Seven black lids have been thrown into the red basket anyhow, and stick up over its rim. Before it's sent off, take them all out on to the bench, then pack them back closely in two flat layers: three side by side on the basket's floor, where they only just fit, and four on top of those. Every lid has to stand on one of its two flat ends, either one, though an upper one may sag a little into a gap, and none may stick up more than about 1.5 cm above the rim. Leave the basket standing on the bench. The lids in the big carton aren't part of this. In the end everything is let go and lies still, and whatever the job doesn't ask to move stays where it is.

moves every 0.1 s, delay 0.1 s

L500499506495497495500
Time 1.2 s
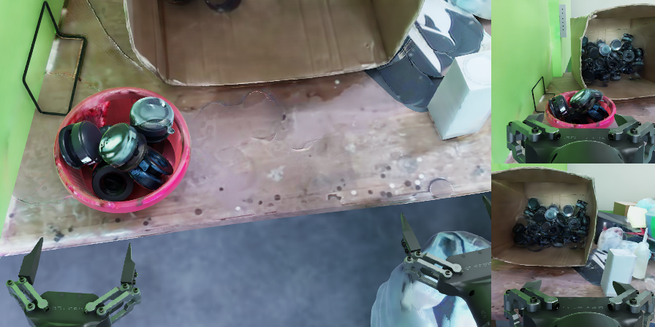C564 R561702339479529593598500522103e587679179 L454701329506528596600504493104e456680167

L500498512490493491500
L502490520488490487478e503528538
L503489523486489483478e450525550
L503487525485490484484
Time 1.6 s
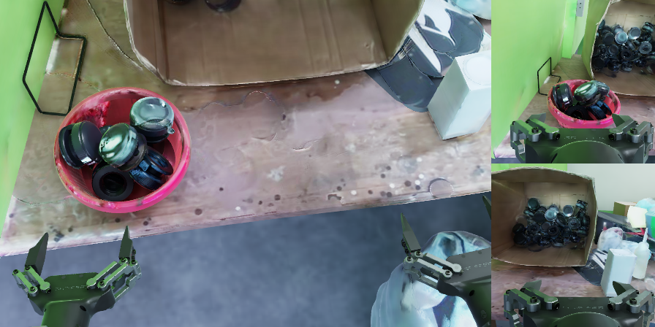C564 R561702339479529593598500522103e587679179 L454702334500544590599488506092e455686177

L503492524483490485500e399507582
L504496524478488482500e418503599
L503497525476487481500e454509609
L501496526474486480500e483510613
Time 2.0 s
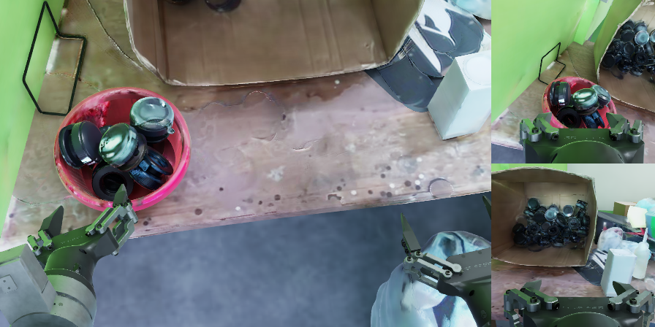C564 R561702339479529593598500522103e587679179 L455699342499560580592470523082e429690203

L502493528474486479500e462486612
L502490529477487479500e420443602
L496492527478487482500e412420583
L486495521483488489500e444435555
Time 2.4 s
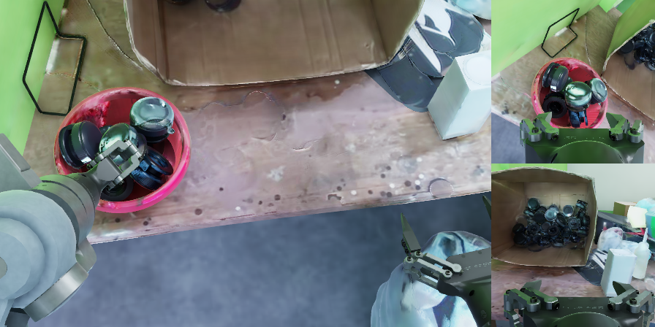C564 R561702339479529593598500522103e587679179 L459698351509582557576457549082e414683238

L488496517490491493500
L497500507495496496500
L498500504e494491506
Le495493502
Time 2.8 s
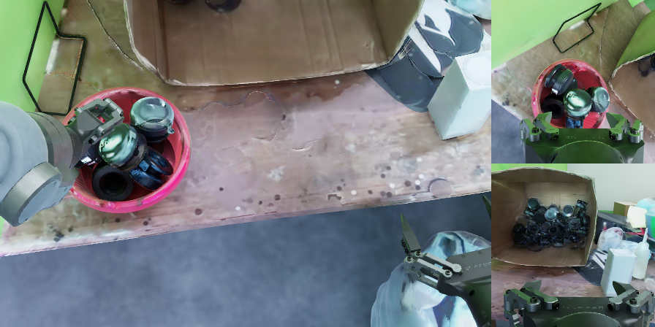C564 R561702339479529593598500522103e587679179 L456696356512588547566458562082e402667252

hold
hold
hold
L501513507
L503526514
